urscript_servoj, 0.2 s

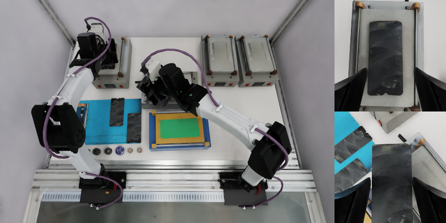R joints 46 106 87 -14 -6 -5, 358 87 184, 50 67 -55, 80 -59 1, 68. L joints 0 113 88 -11 -1 -2, 549 307 150, 82 1 -57, 3 -100 2, 74. Camera 20 24 844, 34 0 -94, 0 -100 0
servoj([0.7944, 1.8571, 1.5203, -0.2498, -0.0980, -0.0883]) # right
rq_move(50) # right
servoj([-0.0049, 1.9656, 1.5401, -0.1890, -0.0193, -0.0321]) # left
rq_move(32) # left

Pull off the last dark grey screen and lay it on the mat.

servoj([0.8736, 1.9227, 1.6133, -0.2885, -0.1527, -0.1318]) # right
rq_move(68) # right
servoj([0.0093, 1.9783, 1.5882, -0.1803, -0.0124, -0.0161]) # left
